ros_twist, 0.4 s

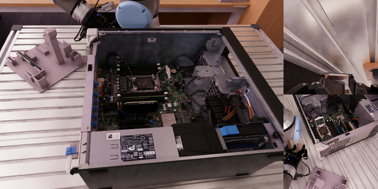R 135 -88 12, 38 78 -50, -90 44 0, 51. Camera 738 -127 483, -60 13 -79, 12 99 7

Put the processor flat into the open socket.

twist: {linear: {x: -0.014, y: -0.050, z: 0.006}, angular: {x: 0.01, y: 0.00, z: -0.23}}
gripper: {position: 0.011}
